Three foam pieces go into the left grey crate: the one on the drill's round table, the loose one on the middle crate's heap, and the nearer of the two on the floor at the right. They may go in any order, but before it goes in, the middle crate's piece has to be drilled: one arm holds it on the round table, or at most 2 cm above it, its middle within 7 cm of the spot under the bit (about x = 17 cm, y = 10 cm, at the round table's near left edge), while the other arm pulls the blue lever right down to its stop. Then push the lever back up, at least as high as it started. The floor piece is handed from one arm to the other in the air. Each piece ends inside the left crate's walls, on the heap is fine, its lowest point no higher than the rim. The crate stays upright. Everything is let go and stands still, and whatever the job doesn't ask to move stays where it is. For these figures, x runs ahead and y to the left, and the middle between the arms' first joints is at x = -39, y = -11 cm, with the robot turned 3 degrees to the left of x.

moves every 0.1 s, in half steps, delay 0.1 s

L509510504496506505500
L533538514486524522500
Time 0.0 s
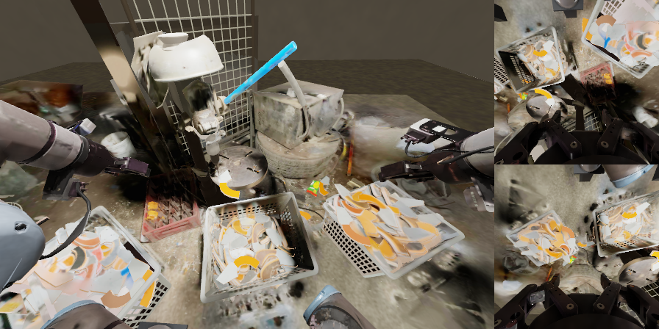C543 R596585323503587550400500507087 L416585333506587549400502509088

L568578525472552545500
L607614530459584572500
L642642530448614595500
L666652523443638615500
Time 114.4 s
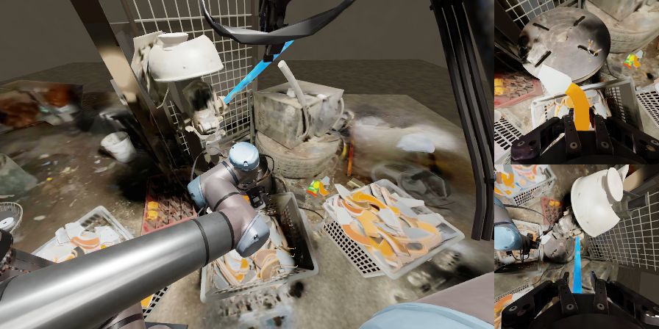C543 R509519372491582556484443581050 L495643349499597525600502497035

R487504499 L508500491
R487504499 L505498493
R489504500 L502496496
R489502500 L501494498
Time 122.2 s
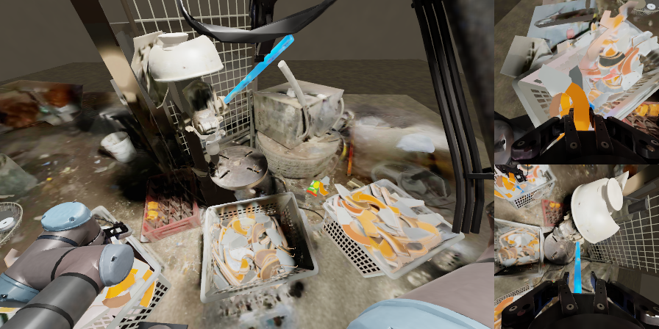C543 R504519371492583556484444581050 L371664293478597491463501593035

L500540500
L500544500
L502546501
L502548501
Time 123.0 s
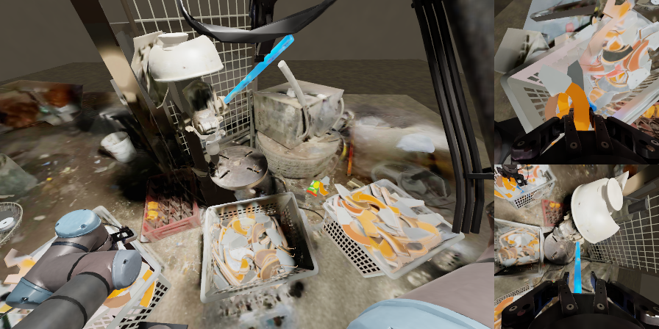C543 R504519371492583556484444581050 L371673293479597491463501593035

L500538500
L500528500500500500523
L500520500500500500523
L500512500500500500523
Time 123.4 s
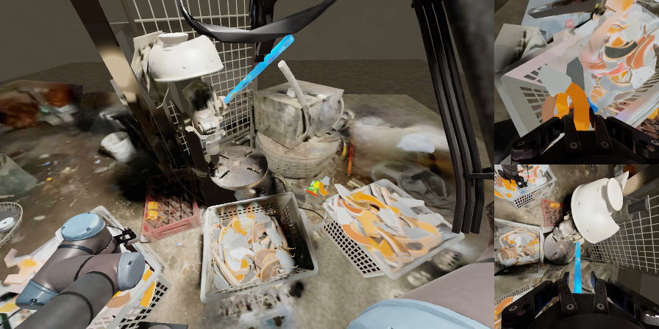C543 R504519371492583556484444581050 L371677293479597491463500593035

L500506500500500500523
L502504501500500500523
L502502501500500500507
hold
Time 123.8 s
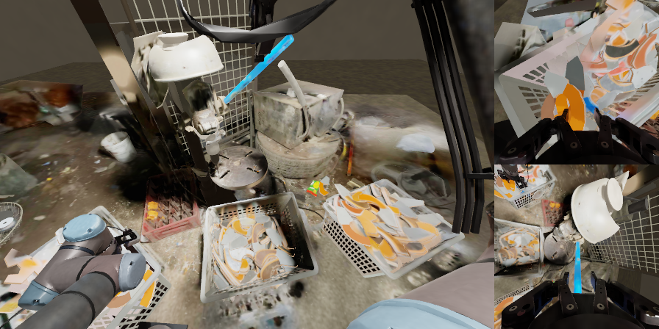C543 R504519371492583556484444581050 L371678293479597491463500593058

hold
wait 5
L500488500
L500476500
L500464500
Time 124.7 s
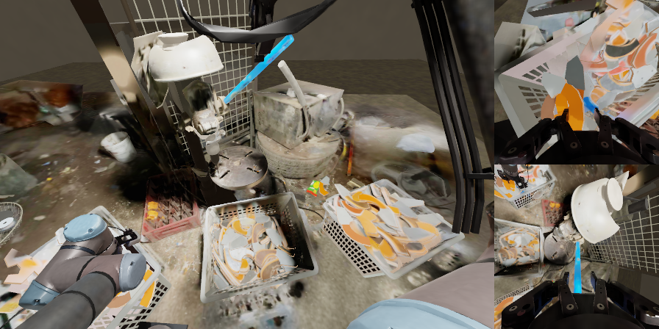C543 R504519371492583556484444581050 L371678293479597491463501593058

L501454503
L501450503
L503448503
L503448503
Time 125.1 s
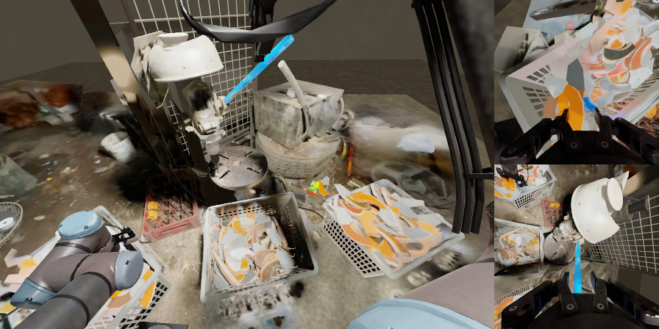C543 R504519371492583556484444581050 L371674293479597491463501593058

L503450503
L501450503500500500530
L501450503500500500530
L501448503500500500530
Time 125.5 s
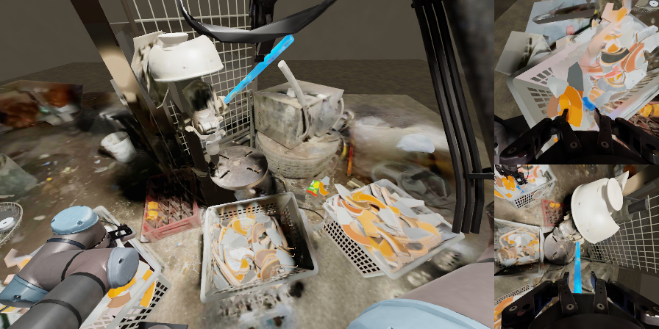C543 R504519371492583556484444581050 L371668293479597491463501593058

L501460503500500500530
L502472501500500500522
L500482500500500500507
L500490500
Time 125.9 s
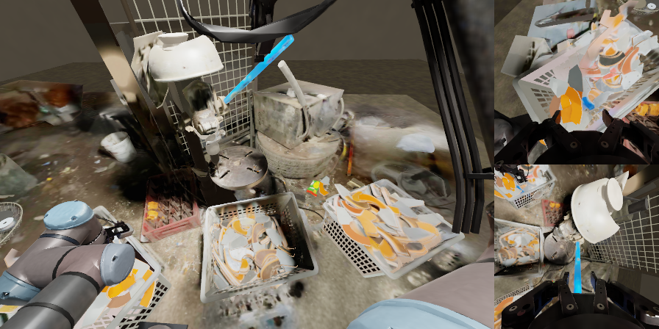C543 R504519371492583556484444581050 L371663294479597490463501593088

L500494500
L499496502
hold
hold
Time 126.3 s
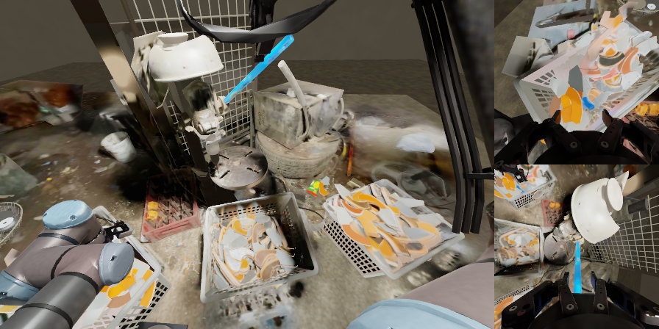C543 R504519371492583556484444581050 L371663293479597490463501593088

hold
hold
hold
hold
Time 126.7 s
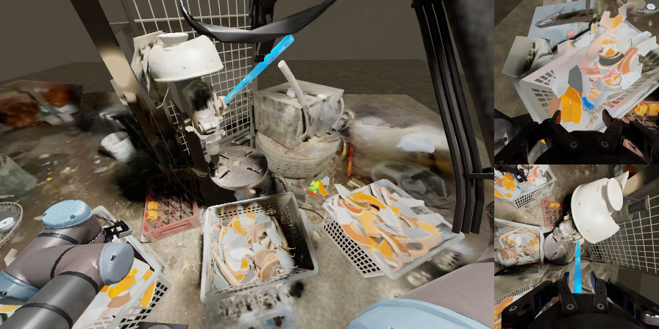C543 R504519371492583556484444581050 L371662294479597490463501593088

hold
hold
hold
hold
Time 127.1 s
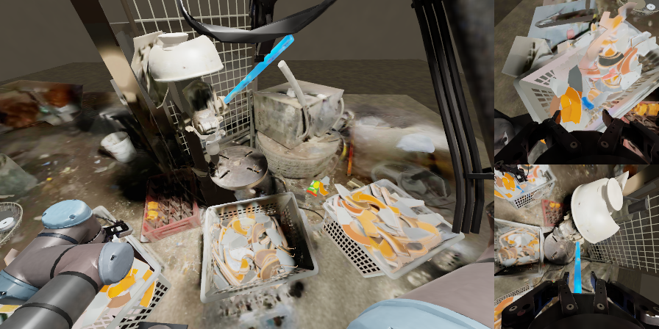C543 R504519371492583556484444581050 L371662294479597491463501593088

hold
hold
hold
hold
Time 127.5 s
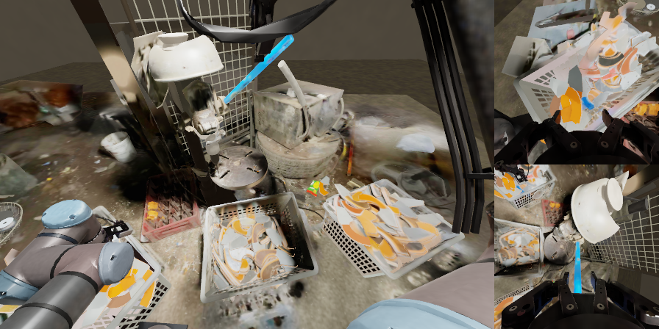C543 R504519371492583556484444581050 L371662294479597491463501593088

done
